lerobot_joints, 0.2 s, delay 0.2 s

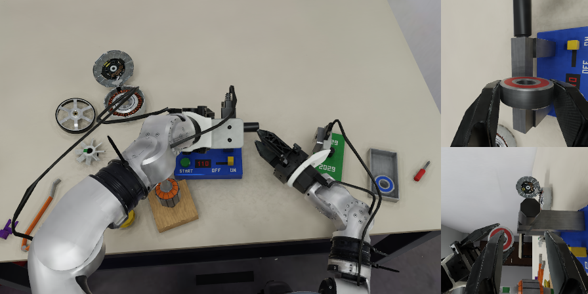R joints -19 -5 -33 11 92 57 -8, 379 -130 108, 87 49 0, 2 -3 -100, 38. L joints -95 28 -87 28 -31 20 -36, 407 -39 140, 43 -48 -77, -79 21 -57, 42. Camera 60 31 687, 48 -12 -87, -25 -97 0
{"right_j1.pos": -19.1, "right_j2.pos": -5.4, "right_j3.pos": -32.6, "right_j4.pos": 11.4, "right_j5.pos": 92.2, "right_j6.pos": 57.5, "right_j7.pos": -7.9, "right_grip.pos": 46, "left_j1.pos": -94.7, "left_j2.pos": 28.4, "left_j3.pos": -87.2, "left_j4.pos": 27.7, "left_j5.pos": -30.6, "left_j6.pos": 20.0, "left_j7.pos": -35.7, "left_grip.pos": 51}

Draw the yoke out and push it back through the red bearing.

{"right_j1.pos": -21.3, "right_j2.pos": -4.2, "right_j3.pos": -32.2, "right_j4.pos": 14.5, "right_j5.pos": 90.5, "right_j6.pos": 54.5, "right_j7.pos": -7.7, "right_grip.pos": 46, "left_j1.pos": -94.5, "left_j2.pos": 28.6, "left_j3.pos": -87.6, "left_j4.pos": 28.7, "left_j5.pos": -30.3, "left_j6.pos": 19.6, "left_j7.pos": -36.0, "left_grip.pos": 0}
